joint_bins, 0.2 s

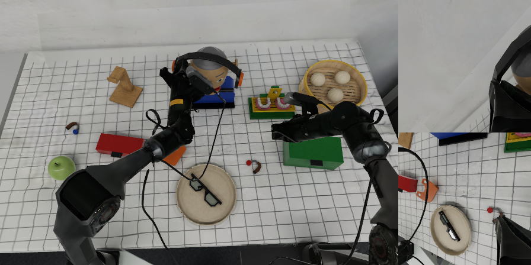R joints -1 84 -62 33 61 -15, 316 -206 180, 25 46 -85, 6 -89 -46, 0. L joints -40 111 -78 -56 -46 99, 507 48 271, 100 -5 -1, -3 -61 -79, 5. Camera 4 3 857, 44 1 -90, -3 -100 -3

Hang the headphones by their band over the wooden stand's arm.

128 128 128 128 128 128 0 119 114 141 113 126 139 0
